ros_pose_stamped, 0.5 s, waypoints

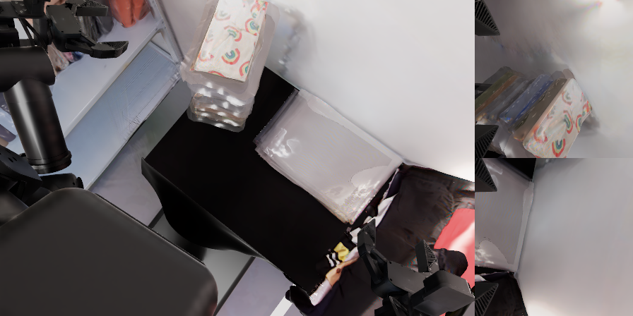R 370 -345 413, 79 18 -59, 23 -97 0, 103. L 374 446 409, 75 -29 -59, -37 -93 0, 103. Camera 194 -49 1044, 14 11 -98, 60 -80 0
right_pose: {position: {x: 0.3698, y: -0.3449, z: 0.4132}, orientation: {x: -0.886, y: -0.103, z: -0.449, w: 0.051}}
right_gripper: {position: 0.1030}
left_pose: {position: {x: 0.3742, y: 0.4462, z: 0.4086}, orientation: {x: 0.876, y: -0.166, z: 0.444, w: 0.083}}
left_gripper: {position: 0.1030}

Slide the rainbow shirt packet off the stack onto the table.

right_pose: {position: {x: 0.3989, y: -0.2849, z: 0.3958}, orientation: {x: -0.872, y: -0.059, z: -0.459, w: 0.161}}
right_gripper: {position: 0.0879}
left_pose: {position: {x: 0.3822, y: 0.4375, z: 0.3983}, orientation: {x: 0.857, y: -0.062, z: 0.487, w: 0.154}}
left_gripper: {position: 0.0973}
